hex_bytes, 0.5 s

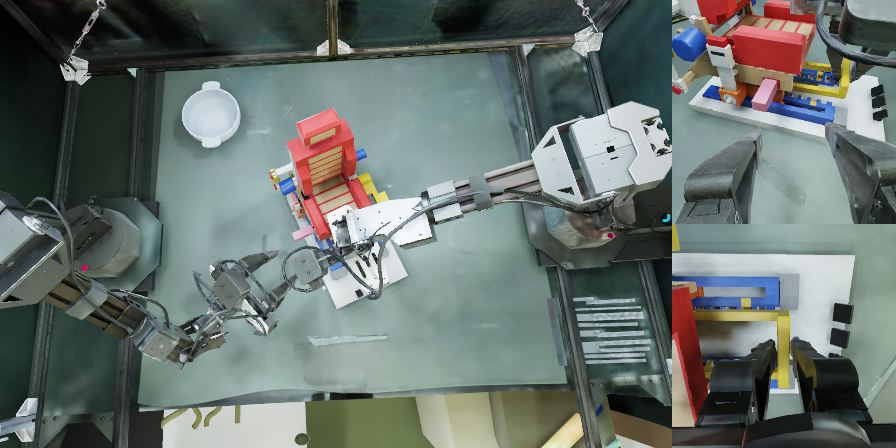R 41 804 147, 2 100 -2, 43 -3 -90, 10. L -101 779 128, 69 32 65, 70 -6 -72, 51. Camera 861, -1 97 26, 100 1 0

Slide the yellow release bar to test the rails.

7FF8577967328077EEFFF7FA7FE8057FA7FE7FD2A3
